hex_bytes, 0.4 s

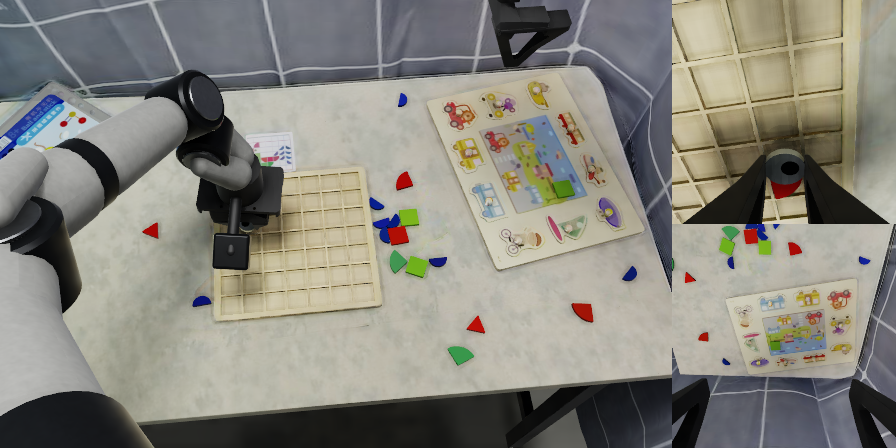R 167 503 491, 1 100 0, -10 1 99, 89. L -120 805 427, -2 100 1, -100 -3 5, 23. Camera 837, 0 89 46, 100 0 0

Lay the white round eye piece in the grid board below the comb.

8008008008008008000217E380B818800800800CAF
